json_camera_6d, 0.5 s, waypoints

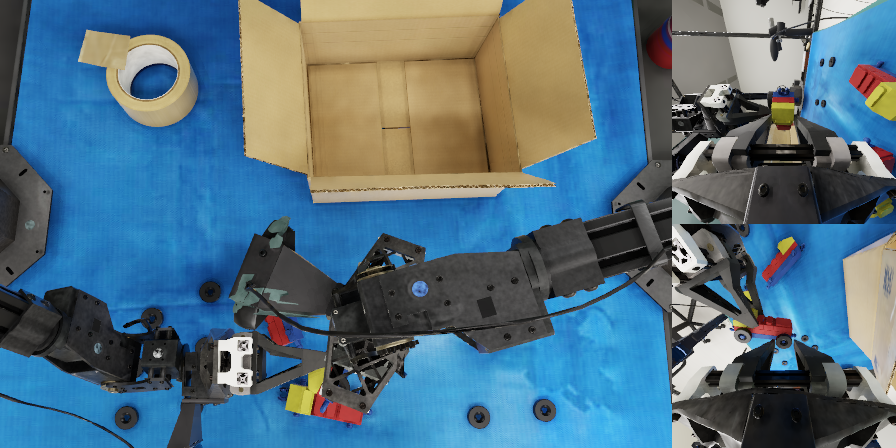R 34 105 601, 0 23 97, 36 -91 22, 27. L -19 144 624, 100 1 2, -2 23 97, 31. Camera 789, 2 -21 -98
{"right": {"position": [0.034, 0.105, 0.601], "rotation": [-0.934, -0.349, 0.080, 0.358, -0.908, 0.217], "gripper": 0.027}, "left": {"position": [-0.019, 0.144, 0.624], "rotation": [-0.002, 0.973, -0.231, -0.024, 0.231, 0.973], "gripper": 0.031}}

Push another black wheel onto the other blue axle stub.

{"right": {"position": [0.034, 0.107, 0.608], "rotation": [-0.935, -0.346, 0.082, 0.355, -0.910, 0.215], "gripper": 0.019}, "left": {"position": [-0.018, 0.144, 0.624], "rotation": [-0.005, 0.973, -0.230, -0.025, 0.230, 0.973], "gripper": 0.017}}
